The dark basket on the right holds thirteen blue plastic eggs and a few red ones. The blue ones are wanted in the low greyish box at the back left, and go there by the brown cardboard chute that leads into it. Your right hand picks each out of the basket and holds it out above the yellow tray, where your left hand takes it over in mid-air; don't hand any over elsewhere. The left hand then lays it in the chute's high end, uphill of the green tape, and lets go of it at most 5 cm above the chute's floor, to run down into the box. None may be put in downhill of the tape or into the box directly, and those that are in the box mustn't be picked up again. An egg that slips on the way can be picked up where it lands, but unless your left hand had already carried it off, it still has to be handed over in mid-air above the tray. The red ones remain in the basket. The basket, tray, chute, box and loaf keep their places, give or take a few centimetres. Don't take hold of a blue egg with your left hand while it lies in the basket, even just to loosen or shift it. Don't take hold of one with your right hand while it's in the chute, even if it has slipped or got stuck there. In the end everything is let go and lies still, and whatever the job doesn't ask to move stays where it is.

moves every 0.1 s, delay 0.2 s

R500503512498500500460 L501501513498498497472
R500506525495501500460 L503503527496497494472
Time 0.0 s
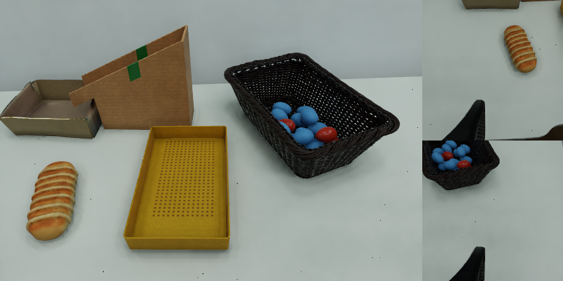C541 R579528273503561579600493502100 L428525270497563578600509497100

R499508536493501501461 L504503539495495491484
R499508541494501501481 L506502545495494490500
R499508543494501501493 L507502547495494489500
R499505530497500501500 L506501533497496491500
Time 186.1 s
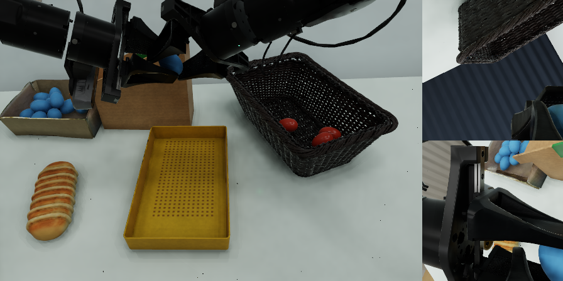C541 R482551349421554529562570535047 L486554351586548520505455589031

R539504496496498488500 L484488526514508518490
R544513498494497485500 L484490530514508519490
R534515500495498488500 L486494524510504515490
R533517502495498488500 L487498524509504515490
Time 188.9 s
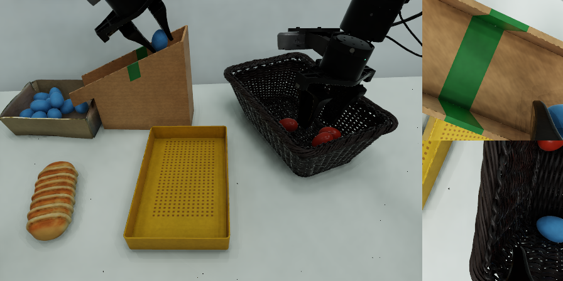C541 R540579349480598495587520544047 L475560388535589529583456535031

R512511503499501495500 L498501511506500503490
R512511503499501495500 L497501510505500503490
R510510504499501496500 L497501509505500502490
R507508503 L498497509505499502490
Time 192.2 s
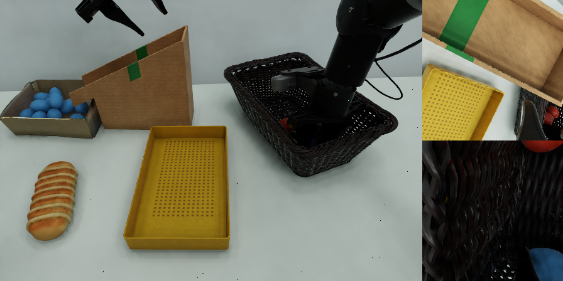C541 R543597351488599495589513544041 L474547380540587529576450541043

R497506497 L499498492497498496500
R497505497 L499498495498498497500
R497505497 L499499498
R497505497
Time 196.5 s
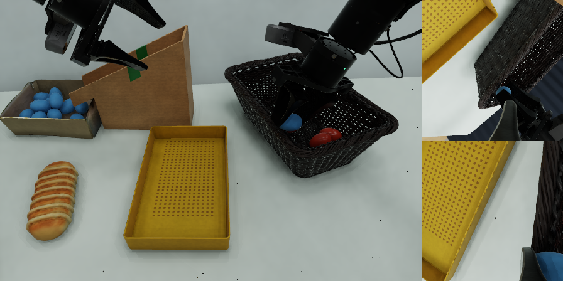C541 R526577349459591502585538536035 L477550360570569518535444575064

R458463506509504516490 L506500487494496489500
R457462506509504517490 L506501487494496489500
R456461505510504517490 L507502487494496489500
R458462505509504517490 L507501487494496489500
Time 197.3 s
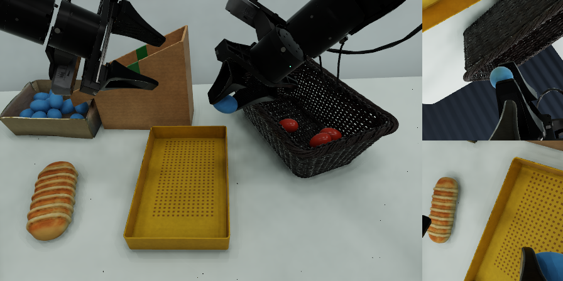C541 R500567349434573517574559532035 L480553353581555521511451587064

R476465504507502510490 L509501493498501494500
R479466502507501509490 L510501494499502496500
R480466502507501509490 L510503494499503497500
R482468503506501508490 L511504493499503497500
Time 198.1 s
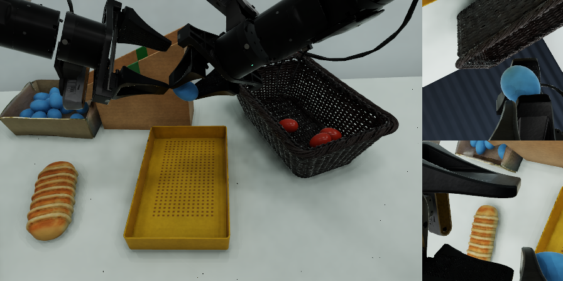C541 R486561349425561526567568531035 L483554351584549522503454589064

R487470502505500506490 L508504495499502498500
R488471502505500506490 L507504496
R491472503505499505490 L506503496
R493473503505499505490 L505503496
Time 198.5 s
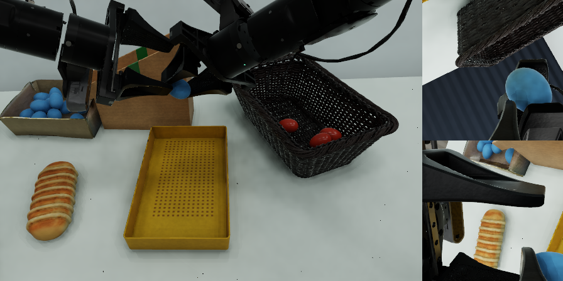C541 R484560349424560527565569531035 L484554351585548522503455589064

R494474503505499504490 L505503496
R494474503505499504490 L504503496
R495474503505499504490 L504502496
R495478503504499503490 L503500497
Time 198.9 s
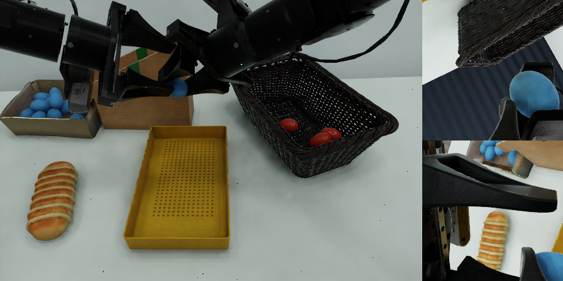C541 R483558349424558528565570531035 L485554350585548522503455589064

R496485502503499503490 L502499497
R497491501 L501499498
R498496499
R499498499
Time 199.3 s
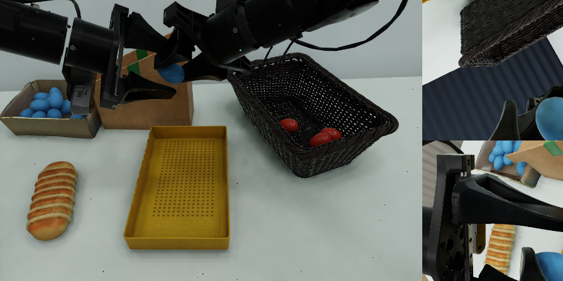C541 R482554350423556530563570534035 L485555350585548521503455589064

hold
hold
hold
hold
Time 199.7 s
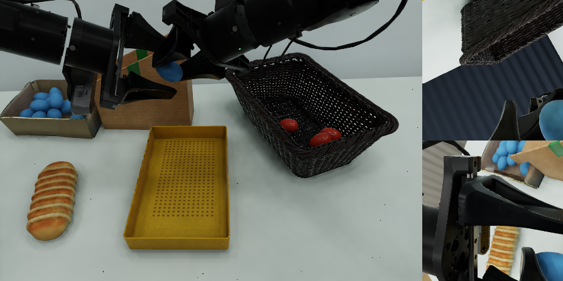C541 R482553349422555529562570535035 L486555350586547520504455589064

L500500500500500500460
L500500500500500500460
L500500500500500500460
L500500500500500500469
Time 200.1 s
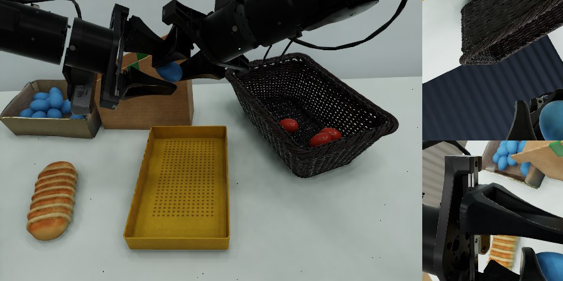C541 R482553349422555529562570535035 L486555350586547520504455589051

L500500500500500500470
L500500500500500500470
L500500500500500500470
hold
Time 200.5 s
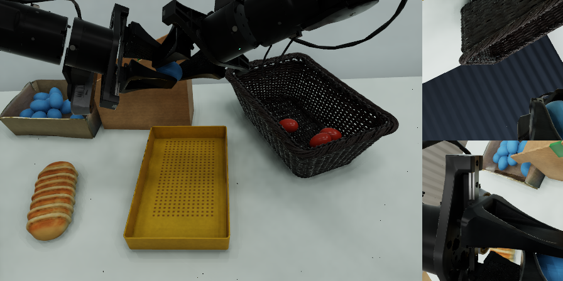C541 R482553349421555529562570536035 L486555350586547520504455589031

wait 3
R500499500499500500514
R501499500499500500512
R505496498499500500507 L498499501502501502473
R509494497 L496499500503503504475
R514492496 L491495508507506510475
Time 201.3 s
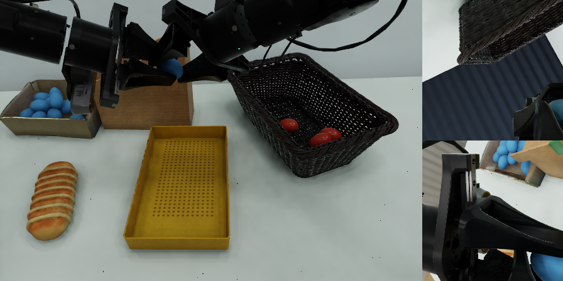C541 R482553349421555529562571533045 L485554350586547521503455589026

R518492496 L487492516511508516475
R520492495 L484490526513508519490
R520496494 L483489532514507520490
R520500492 L485490535514507520490
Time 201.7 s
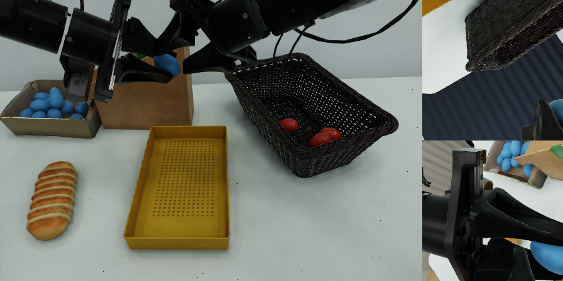C541 R485548348421553529561572534046 L484553352583554517515449585026

R520500492 L487494535514507520490
R520500492 L489497535514508520490
R520500493 L490498534514508520490
R520500493 L490498535514508520490
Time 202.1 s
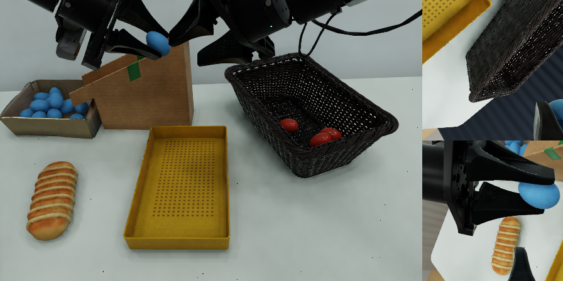C541 R489545347421553530561572534046 L480550361574565518532443576026

R520500492 L491498534513508519490
R521500492 L492500534513508519490
R521500492 L492501534513508519490
R520500493 L493504533514508520490
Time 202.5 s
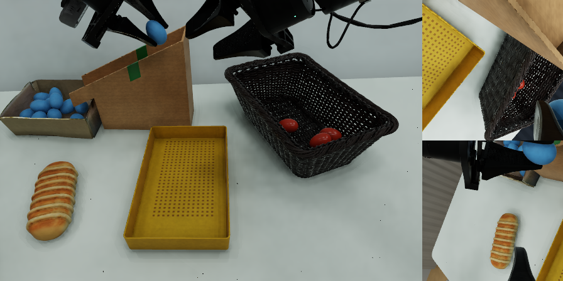C541 R495542346420553530561572534046 L477550372561577521553441562026

R520501493 L493506533514508519490
R514503494 L495503523510505513490
R514504494 L496506520510504512490
R513504494 L496507519510504511490
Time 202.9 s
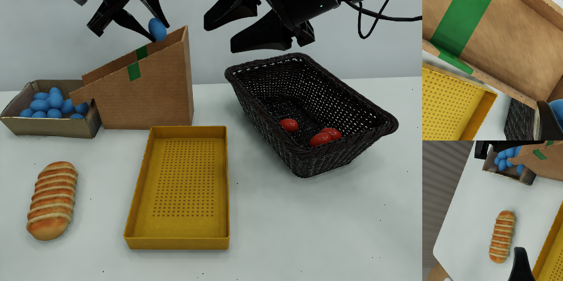C541 R501539345420553530560572534046 L476553383545585526572448545026

R514504494 L497506520511504511490
R511506495 L497502517509503508490
R509506495 L498500515508501506490
R509506495 L498500514507500504490
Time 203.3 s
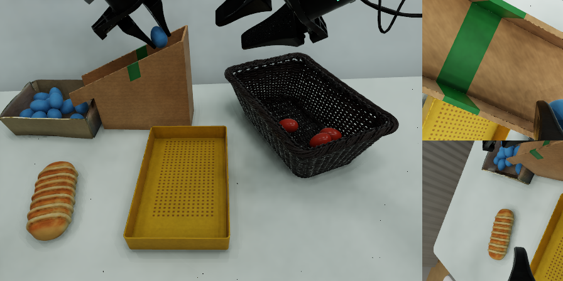C541 R504538344420553530560572535046 L475558386537589528581454537026

R509506495 L498500512507500503490
R509506496 L499500513507500502490
R508506496 L499501513507500502490
R508506495 L499502512506500503490
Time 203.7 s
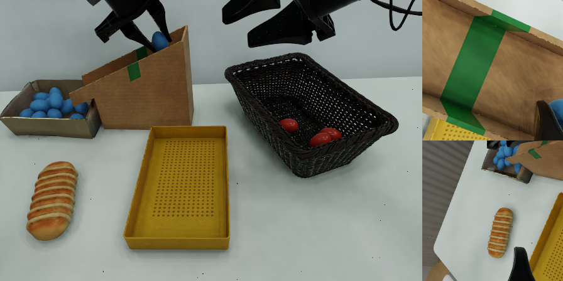C541 R506537343420553530560572535046 L475560388534589529583457535026

R508507495 L499501511506500503490
R506507496 L499497510506500502490
R505508497 L499493510506499501490
R504508497 L499493509505499500490
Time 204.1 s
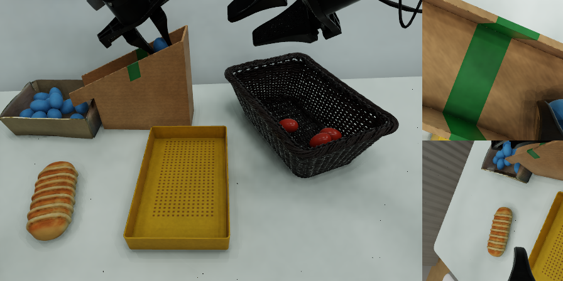C541 R507536343420553530560572535046 L475563389532590530585459532026

R504508497 L499494508505499500490
R504508497 L498493508504499500490
R503507497 L498493508504499500490
R502505498 L499494507503499500490
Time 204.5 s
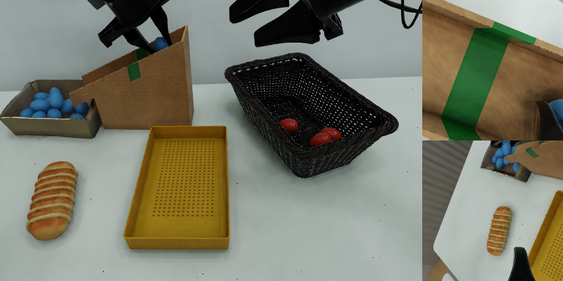C541 R508537343420553529561572534046 L475563389532589531585459532026

R501503499 L499495505503499500490
L499496504
L499498502
hold
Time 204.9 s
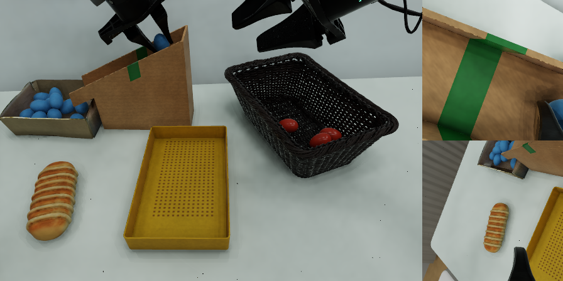C541 R508538342421554529561571535046 L475562391532588534585458531026

hold
L499499500500500500514
L499499500500500500514
L500499500500500500512
hold
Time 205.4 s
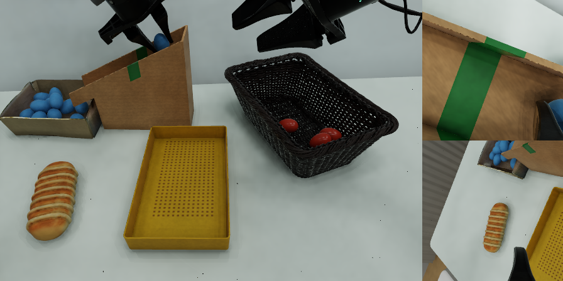C541 R508538342421554529561571535046 L475562391532588535585457531032

hold
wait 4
L498490497
L497480494
L496470483
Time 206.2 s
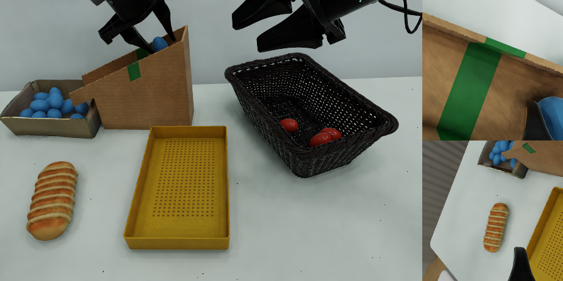C541 R508538342421554529561571535046 L475562391532588535585458531038

L495465472
L497474471
L499484478
L502493484
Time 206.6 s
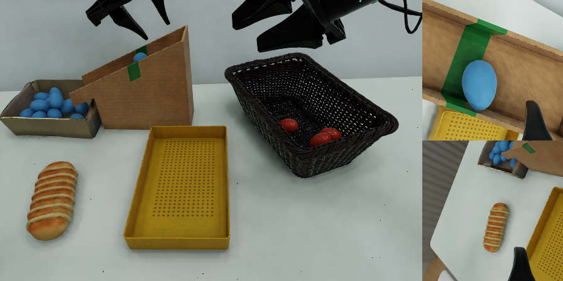C541 R508538342421554529561571535046 L474552387532588535585458530038

L503498487
L503499489
L503499491
L503499491
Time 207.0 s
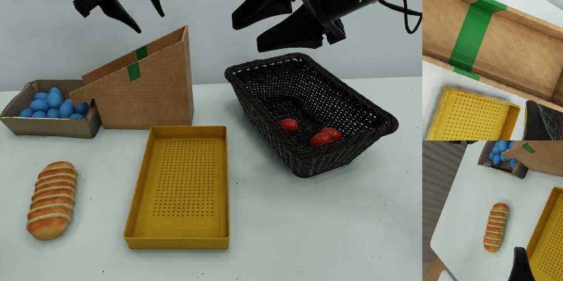C541 R508538342421554529561571535046 L473547380531588535585458531038

L503498491
L503498492
L503500495
L503501497
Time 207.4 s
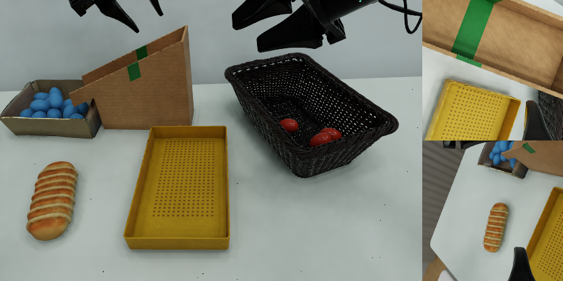C541 R508538342421554529561571535046 L473545378531588535585458531038

L503503498
L503503498
L503503499
L503503499
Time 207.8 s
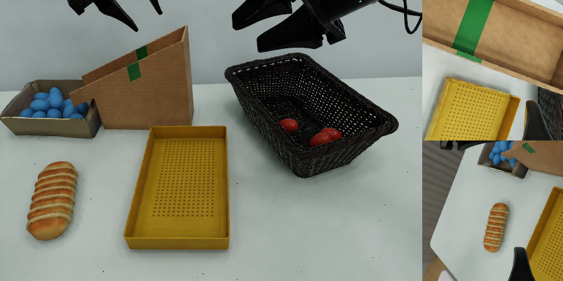C541 R508538342421554529561571535046 L473545377531588535585458531038

L503502499
L502502499
hold
hold
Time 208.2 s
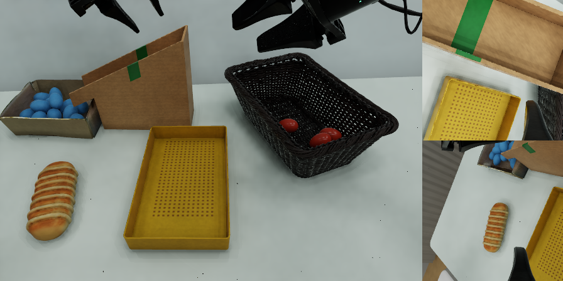C541 R508538342421554529561571535046 L473545377531588535585458531038

hold
hold
hold
hold
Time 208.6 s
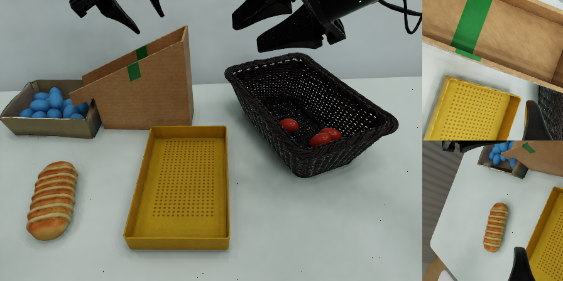C541 R508538342421554529561571535046 L473545377531588535585458530038

hold
hold
hold
hold
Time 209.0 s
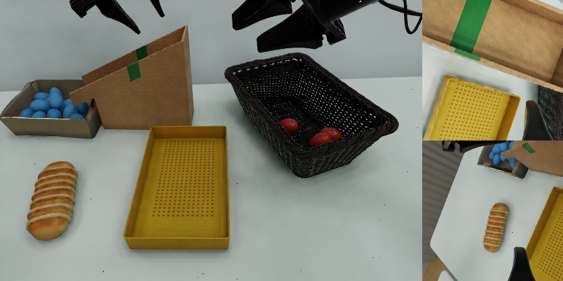C541 R508538342421554529561571535046 L474545377531588535585458530038

hold
hold
hold
hold
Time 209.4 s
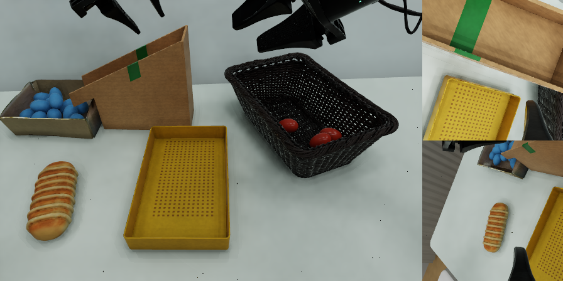C541 R508538342421554529561571535046 L474545377531588535585458530038

done
